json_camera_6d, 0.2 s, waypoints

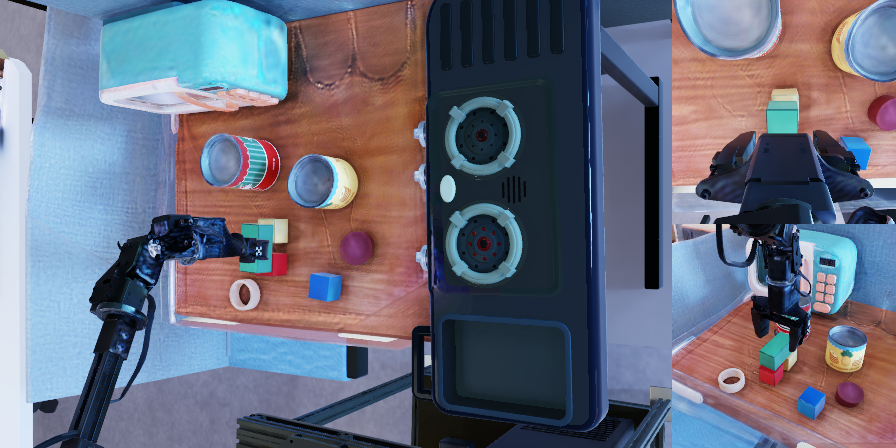R -116 28 876, 53 0 85, 85 6 -53, 51. Camera 755, -53 0 -85
{"arm": {"position": [-0.116, 0.028, 0.876], "rotation": [0.053, -0.998, -0.034, 0.848, 0.063, -0.527], "gripper": 0.051}}

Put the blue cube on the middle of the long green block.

{"arm": {"position": [-0.102, 0.048, 0.843], "rotation": [0.052, -0.998, -0.033, 0.849, 0.061, -0.525], "gripper": 0.052}}
